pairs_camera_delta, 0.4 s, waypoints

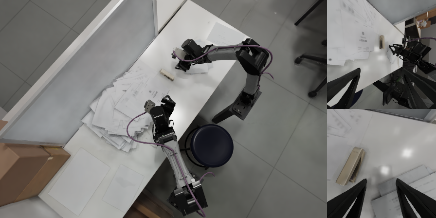R 90 -276 1197, -54 3 84, 34 -91 25, 59. L 4 -25 1000, 6 -63 78, 37 -71 -60, 87. Camera 1166, 0 -21 -98

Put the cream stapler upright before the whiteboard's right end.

R: position x=-46 y=+37 z=-37 rotation rx=+3.2 ry=+2.7 rz=+13.3 grip=+4 | L: rotation rx=+0.0 ry=+0.0 rz=+0.1 grip=+2
